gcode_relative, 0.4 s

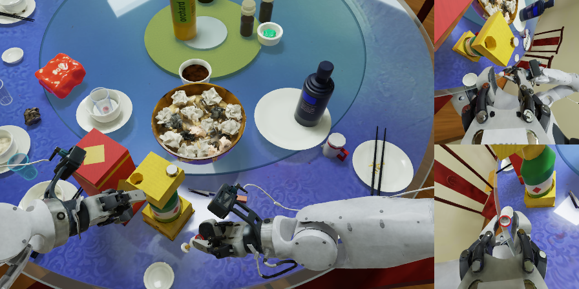R 349 77 170, 27 86 -43, 71 -48 -51, 25. L 413 184 288, 38 -71 -60, -4 -66 75, 42. Camera 137 77 900, 51 -9 -85, -18 -98 0

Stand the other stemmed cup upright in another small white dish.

T1 G91 G1 X-17.8 Y20.6 Z-23.4 A-15.9 B-1.1 C-0.7 S0.0
T2 G91 G1 X21.5 Y-25.0 Z16.6 A15.0 B2.1 C-2.9 S42.1
